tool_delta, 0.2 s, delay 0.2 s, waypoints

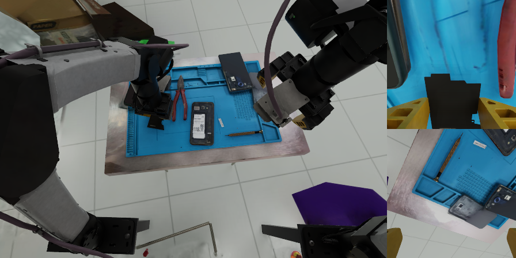R 193 375 229, -10 98 16, -62 -19 76, 93. L -111 534 280, 1 100 2, 98 0 -19, 41. Camera 566, 0 92 40, 100 0 0

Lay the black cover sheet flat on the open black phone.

R501499501499499500501 L504501486499504499494
